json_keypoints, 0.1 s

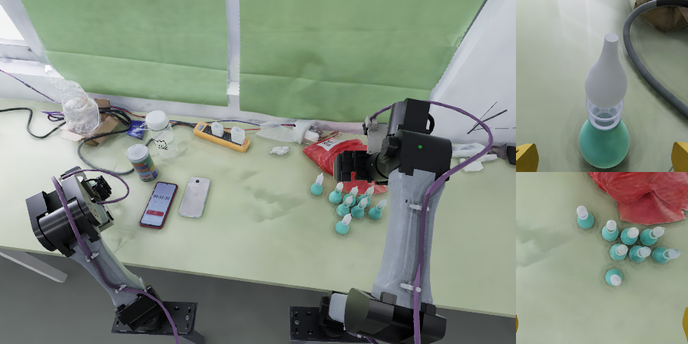R 276 -272 323, 48 2 -88, 0 -100 -2, 93. L 370 538 53, 69 60 -41, 66 -75 1, 73. Camera -114 -37 871, 57 1 -82, 3 -100 1
{"right": {"points": [218.7, -273.9, 428.3, 276.2, -215.3, 324.2, 276.5, -328.3, 322.1]}, "left": {"points": [287.2, 466.2, 102.5, 400.3, 503.6, 53.8, 338.8, 573.2, 53.0]}}

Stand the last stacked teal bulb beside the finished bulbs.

{"right": {"points": [218.6, -273.9, 428.3, 276.1, -215.2, 324.2, 276.5, -328.1, 322.0]}, "left": {"points": [296.4, 475.6, 89.4, 409.8, 512.5, 40.7, 347.8, 582.8, 39.8]}}
